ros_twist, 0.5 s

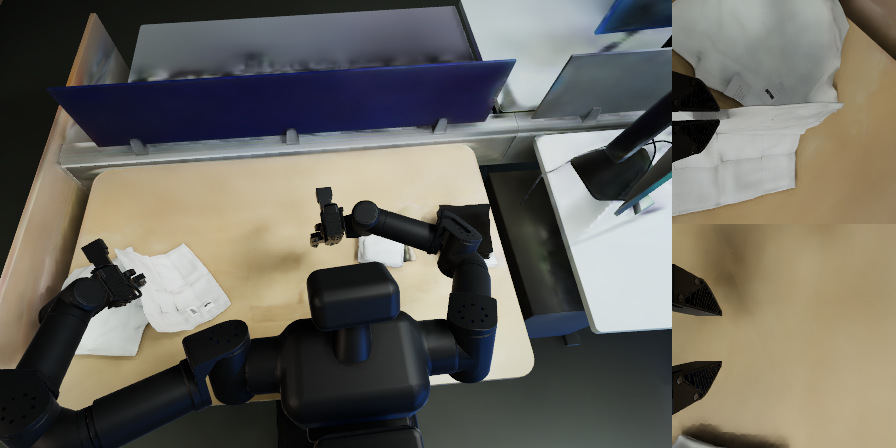R 431 34 104, 20 14 -97, 11 -99 -13, 43. L 293 582 217, 35 22 -91, 53 -85 0, 9. Camera -112 32 1289, 46 -3 -89, -8 -100 -1

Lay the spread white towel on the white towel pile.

right_twist: {linear: {x: 0.027, y: -0.100, z: -0.005}, angular: {x: -0.13, y: 0.02, z: -0.22}}
right_gripper: {position: 0.044}
left_twist: {linear: {x: 0.013, y: 0.108, z: 0.015}, angular: {x: 0.00, y: -0.01, z: -0.01}}
left_gripper: {position: 0.000}
